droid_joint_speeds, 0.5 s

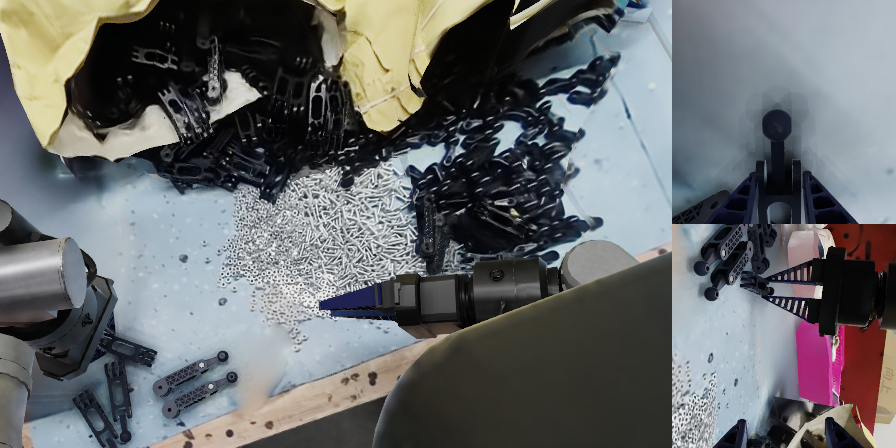R joints -2 -18 17 -76 77 -53 -111, 298 -6 130, 28 91 -31, 9 29 95, 40. L joints -41 28 -32 -46 46 68 27, 386 266 17, 0 0 -100, 77 -64 0, 24. Camera 126 56 998, 29 -11 -95, -36 -93 0

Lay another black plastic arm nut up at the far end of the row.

[0.00, 0.00, 0.00, 0.00, 0.00, 0.00, 0.00, 0.61, 0.04, 0.06, 0.00, -0.18, 0.00, 0.09, -0.07, 0.91]
